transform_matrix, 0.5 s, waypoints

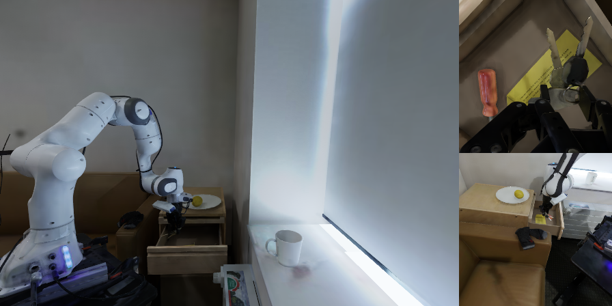R 544 81 149, -1 -1 -100, 1 100 -1, 38. Camera -200 -848 732, 79 60 -13, 61 -79 2
matrix: -1.000 0.010 -0.006 0.544 0.010 1.000 -0.006 0.081 0.006 -0.006 -1.000 0.149; gripper: 0.038

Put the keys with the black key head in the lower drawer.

matrix: -0.998 0.066 -0.004 0.549 0.066 0.998 -0.001 0.080 0.004 -0.001 -1.000 0.056; gripper: 0.000
